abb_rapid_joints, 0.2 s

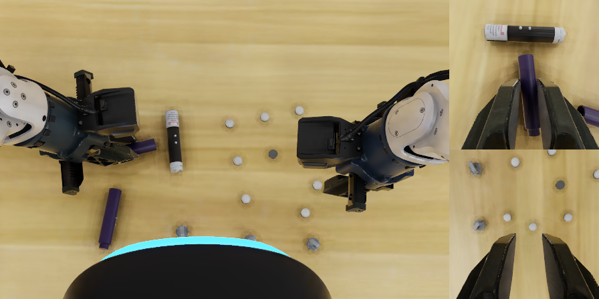R joints -70 -70 97 -22 53 32 28, 221 -105 52, 0 37 -93, 100 -6 -2, 20. L joints -40 54 -64 0 -29 26 -44, 258 87 15, 6 -57 -82, -99 -15 3, 13. Camera 0 1 842, 30 -1 -95, 1 -100 1
T_ROB_R: MoveAbsJ [-70.5,-70.1,97.4,-22.3,52.5,32.5,28.4], vmax, fine, tool0;
T_ROB_R: g_MoveTo 20.4;
T_ROB_L: MoveAbsJ [-39.8,53.8,-64.0,0.0,-28.5,26.5,-43.8], vmax, fine, tool0;
T_ROB_L: g_MoveTo 13.0;

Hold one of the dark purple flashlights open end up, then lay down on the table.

T_ROB_R: g_MoveTo 20.2;
T_ROB_L: MoveAbsJ [-40.5,52.9,-64.9,3.2,-26.3,22.5,-45.9], vmax, fine, tool0;
T_ROB_L: g_MoveTo 0.0;
